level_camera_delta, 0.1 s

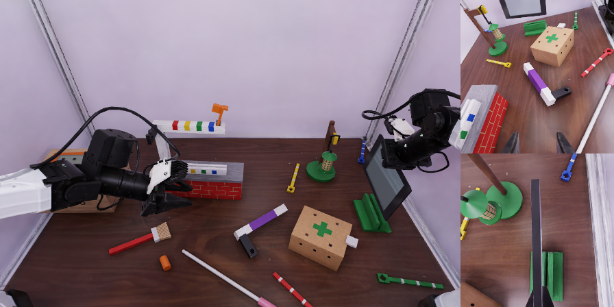R 412 473 524, 0 86 51, 100 2 -3, 4. L -105 450 396, 85 49 18, 6 25 -97, 33. Camera 663, -1 64 77, 100 1 0

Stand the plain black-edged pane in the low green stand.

R507534487489504498496 L500500500500500500500
